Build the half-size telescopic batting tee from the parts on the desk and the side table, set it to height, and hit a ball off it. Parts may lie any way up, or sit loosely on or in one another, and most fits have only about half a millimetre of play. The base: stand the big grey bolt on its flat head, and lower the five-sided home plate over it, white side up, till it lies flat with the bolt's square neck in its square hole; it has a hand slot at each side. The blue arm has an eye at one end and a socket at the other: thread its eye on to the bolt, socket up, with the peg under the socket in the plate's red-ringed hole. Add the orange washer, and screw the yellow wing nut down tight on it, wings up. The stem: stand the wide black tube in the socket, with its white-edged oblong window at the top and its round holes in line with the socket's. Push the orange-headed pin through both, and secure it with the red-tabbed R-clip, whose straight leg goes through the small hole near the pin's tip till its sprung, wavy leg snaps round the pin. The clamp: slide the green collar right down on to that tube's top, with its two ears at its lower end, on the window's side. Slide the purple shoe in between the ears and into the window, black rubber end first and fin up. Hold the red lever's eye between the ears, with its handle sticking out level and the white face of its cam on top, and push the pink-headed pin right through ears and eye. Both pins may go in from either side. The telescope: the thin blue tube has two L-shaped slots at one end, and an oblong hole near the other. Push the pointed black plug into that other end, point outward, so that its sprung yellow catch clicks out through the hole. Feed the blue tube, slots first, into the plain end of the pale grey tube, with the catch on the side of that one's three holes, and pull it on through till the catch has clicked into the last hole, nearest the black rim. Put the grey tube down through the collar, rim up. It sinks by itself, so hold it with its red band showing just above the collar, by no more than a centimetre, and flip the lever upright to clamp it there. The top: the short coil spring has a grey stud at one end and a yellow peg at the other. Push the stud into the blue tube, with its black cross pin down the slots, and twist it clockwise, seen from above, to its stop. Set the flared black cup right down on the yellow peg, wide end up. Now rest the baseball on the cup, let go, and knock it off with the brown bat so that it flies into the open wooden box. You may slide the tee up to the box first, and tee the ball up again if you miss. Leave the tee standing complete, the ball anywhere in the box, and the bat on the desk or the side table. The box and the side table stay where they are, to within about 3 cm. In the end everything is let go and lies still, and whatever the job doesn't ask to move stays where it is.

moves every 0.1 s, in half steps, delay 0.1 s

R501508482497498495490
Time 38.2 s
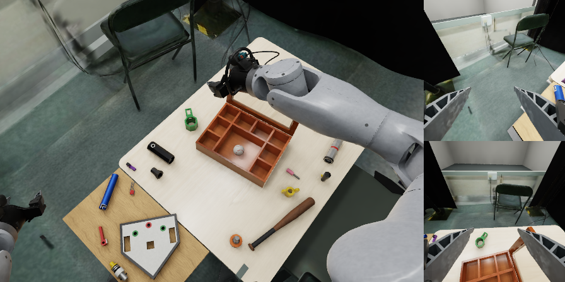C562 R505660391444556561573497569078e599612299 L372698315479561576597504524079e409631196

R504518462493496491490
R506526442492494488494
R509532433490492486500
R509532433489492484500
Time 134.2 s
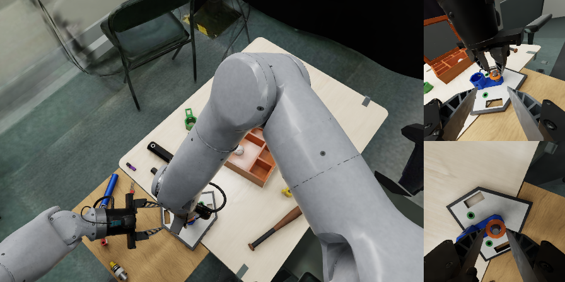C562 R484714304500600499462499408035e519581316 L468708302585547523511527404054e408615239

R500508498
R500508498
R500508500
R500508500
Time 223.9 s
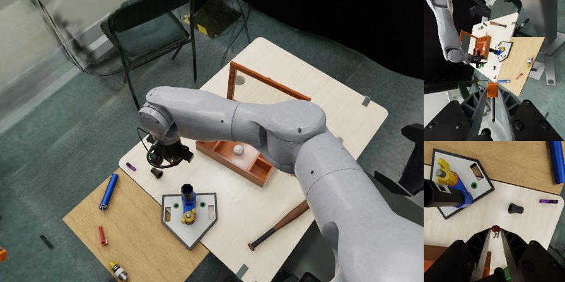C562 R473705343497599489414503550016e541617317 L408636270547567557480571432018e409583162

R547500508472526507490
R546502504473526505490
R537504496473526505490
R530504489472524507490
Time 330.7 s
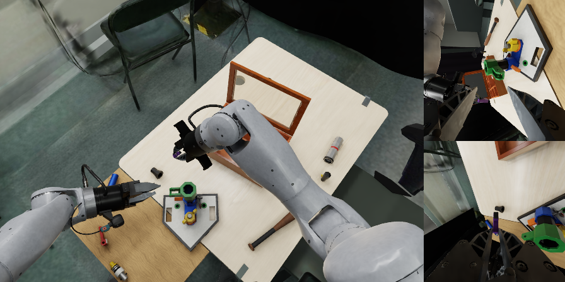C562 R475688340441581505553543427009e565652280 L464693319587535534464593496056e409617238

R499492459472528509492e523500484
R504496462473526505492
R503498460472526507492
R499496459472528509492
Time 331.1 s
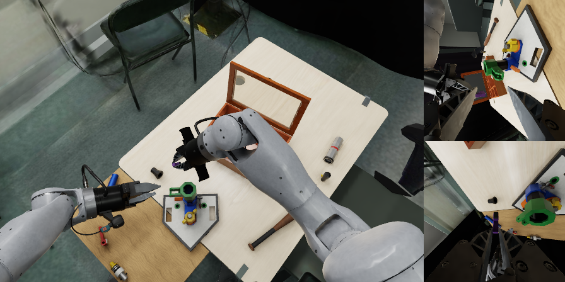C562 R475686332437578501535529411009e568653275 L464693319587535534464593496056e409617238

R499498457470528509492e519504471
R497500457470526509492e525500474 Le501492508
R506506463475524504492 Le501492508
R504506464477524506492
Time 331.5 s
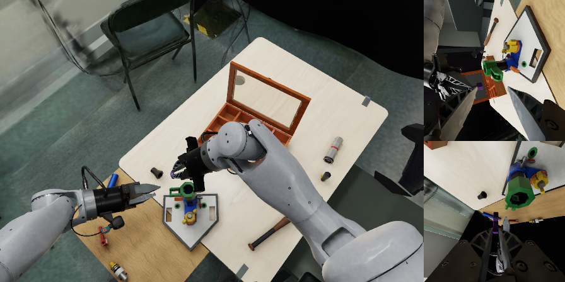C562 R475685324432573498515512402009e570655269 L464694318587535534464593496056e409617238

R498502475485514506492 L501496504
R499512484489508502492e506500487 L501496504
R500514488491508503492e508500491 L501496504
R504518489492508501492
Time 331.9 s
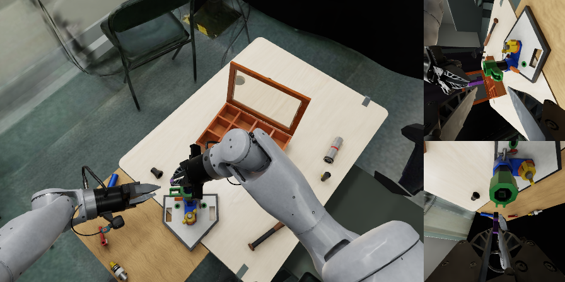C562 R474685320429571498505502400009e570656264 L464694319587535534464593496056e409616239

R501518492494504499492
R499518496
R500518498
R500518498
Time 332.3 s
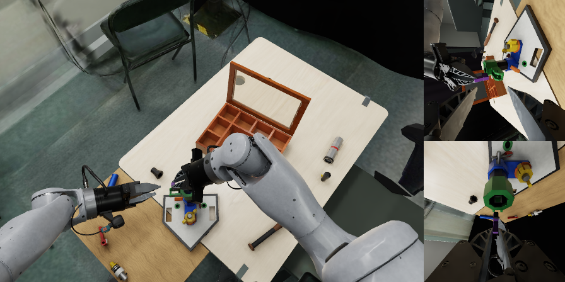C562 R475688319429571498503499400009e571656262 L464693319587535534464593496056e409616239

R500514498
R501508496
R498504498
hold
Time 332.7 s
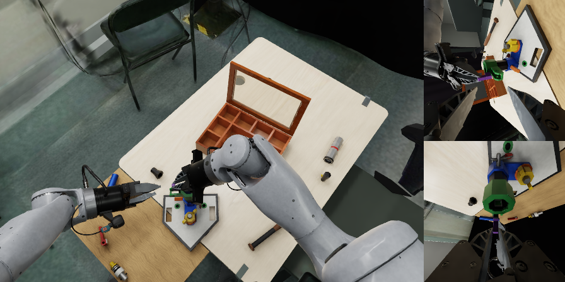C562 R475690319429571498502499400009e570656261 L464693319587535534464593496056e409616239

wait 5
R499502496
R499504494502498500492
R499504496
hold
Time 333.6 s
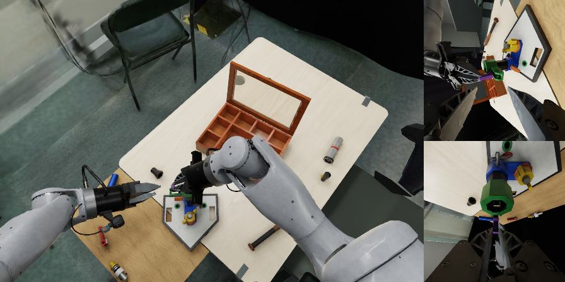C562 R474691318429571497503499400009e570656261 L464693319587535534464593496056e409616239

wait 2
R500502498
R500506498
R500508498
R500508498
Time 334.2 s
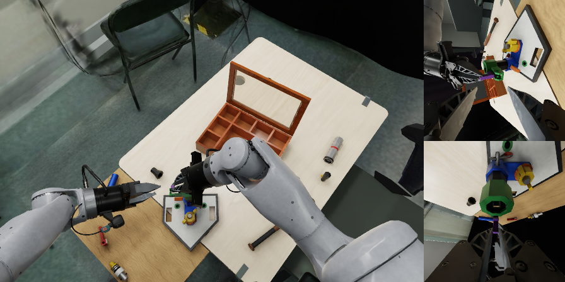C562 R474691318429571498503500400009e570656261 L464693319587535534464593496056e409616239

R500508498
R502508498
R502510498
R502510500
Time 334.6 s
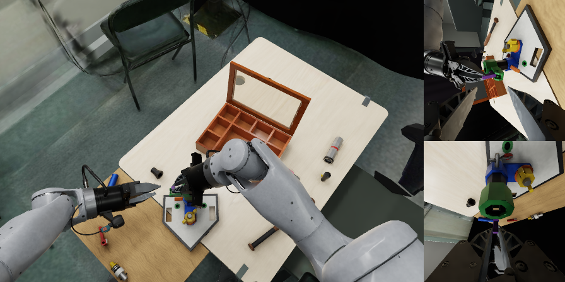C562 R474693318429571498503500400009e570656260 L464693319587535534464593496056e409616239

R502510500
R502510498
R500508498
R500508498
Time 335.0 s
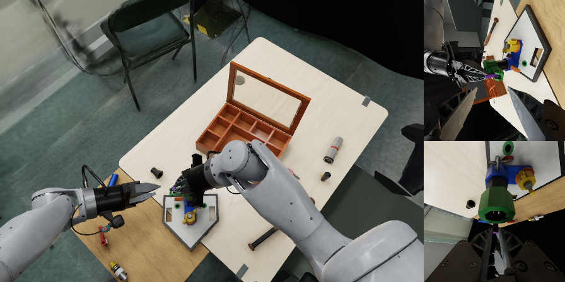C562 R475695318429571498503500400009e570656260 L464693319587535534464593496056e409616239

R500504500
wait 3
R504500499
R506500499
R507500497
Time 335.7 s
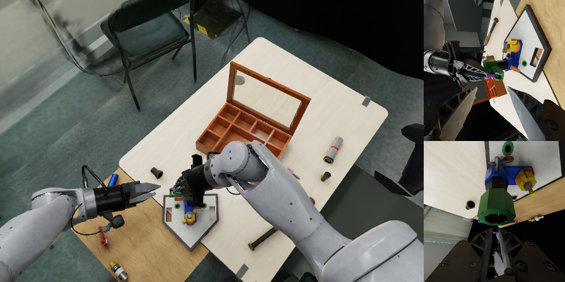C562 R475695318429571498503500400009e570656259 L464693319587535534464593496056e409616239

R505500495
R505500495
R507500497
R506502501
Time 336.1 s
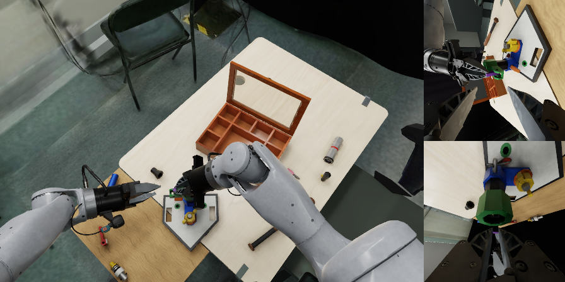C562 R475695317429570497503500400009e571656259 L464693319587535534464593496056e409616239

R506502503
R505502505
R505502505
R503500505
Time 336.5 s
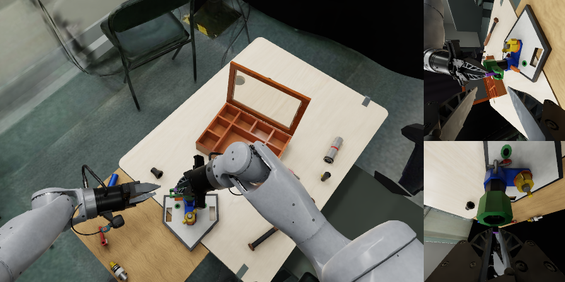C562 R476695318429570497503500400009e571656259 L464693319587535534464593496056e409616239

R505500505
R506500503
R506502501
R504500501
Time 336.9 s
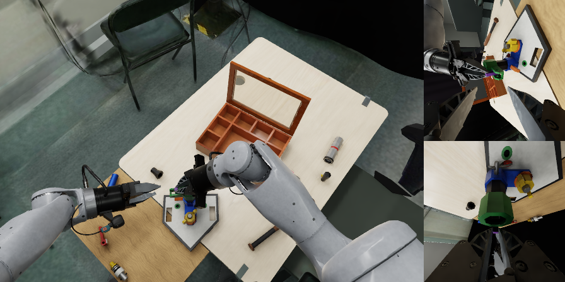C562 R476695318429570497503500400009e571656259 L464693319587535534464593496056e409616239

hold
Re497502491
Re495502491
hold
hold
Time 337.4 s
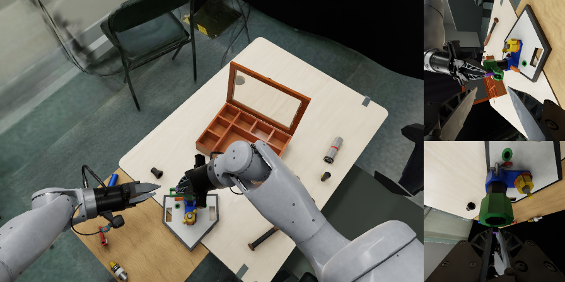C562 R477695318429571497503500400009e571656258 L464693319587535534464593496056e409616239

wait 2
R502500498502500500514
R500500498502500500514
R500500500500502500511
hold
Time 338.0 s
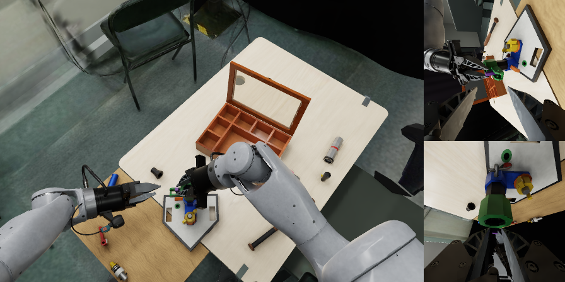C562 R477696318429571498503500400021e571656258 L464693319587535534464593496056e409616239

hold
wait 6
R506494499
R514486500
R522478500
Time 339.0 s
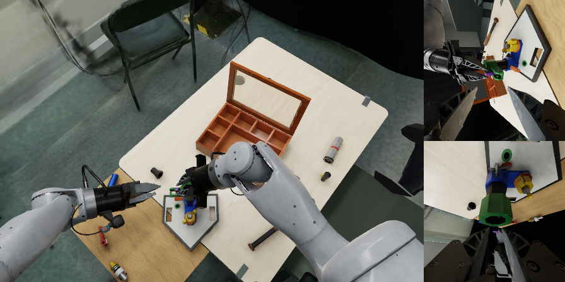C562 R477694318429570498503500400021e571656257 L464693319587535534464593496056e409616239

R528474501
R528476501
R524480500
R514490500
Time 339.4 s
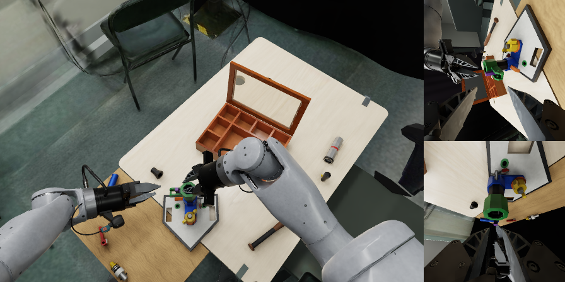C562 R482690318429570498502500400021e574655257 L464693319587535534464593496056e409616239

R506498501
hold
hold
L491504494497500506484
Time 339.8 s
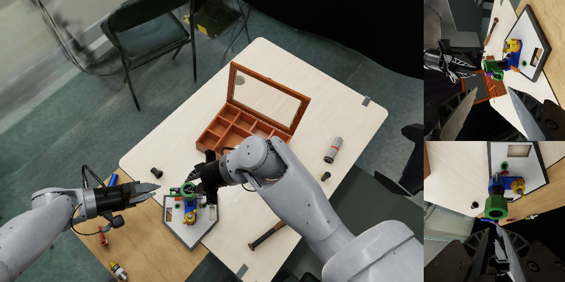C562 R483689318429570499502500400021e575655257 L464693319587535534464593496056e408616239

L482506489494500513484
L465508482490498523490
L455510476487496528500
L452510474486496532500
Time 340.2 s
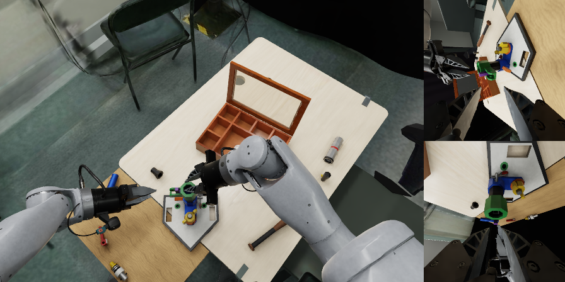C562 R483689318429571498503500400021e576655257 L460696316582548532453588490041e406612237

L450510471484498534500
L450508471484498534500
L450510473486498534500
L452510472486498532500
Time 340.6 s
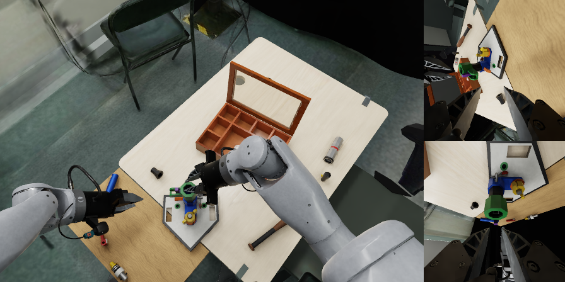C562 R483689318429571498503500400021e576655257 L449699311566570527433571480041e401604232

L452510472486498532500
L450510471484498534500e494462501
L450512471484498534500e497464506
L452512474486498534500
